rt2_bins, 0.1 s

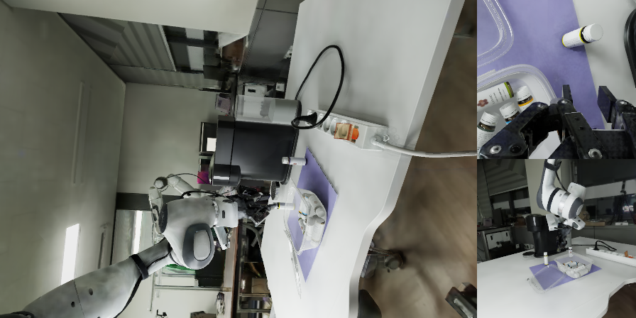R 708 12 114, 45 12 -89, 86 -33 39, 34. Camera 26 -475 310, 89 45 -10, -6 -11 -99

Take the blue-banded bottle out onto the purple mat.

0 118 122 122 106 129 136 157
